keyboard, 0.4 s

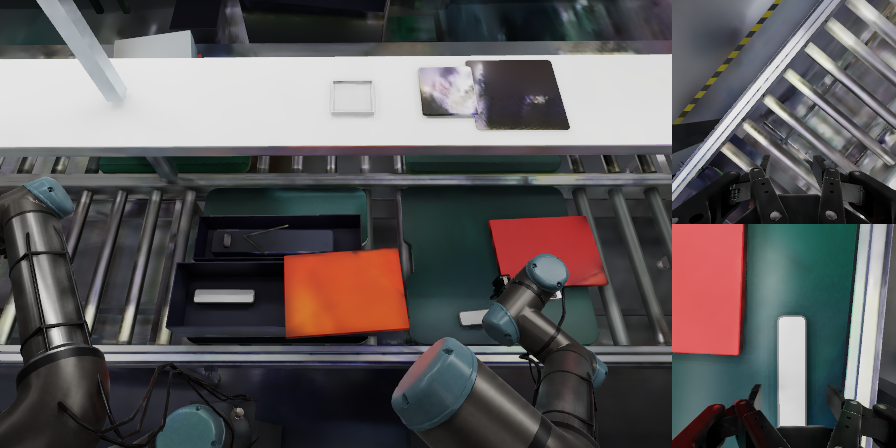R 399 1113 296, 0 100 0, 8 0 -100, 77. L -678 886 360, 0 100 0, -64 0 77, 54. Camera 1153, -2 89 45, 100 2 0

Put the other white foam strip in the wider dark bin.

R> f11
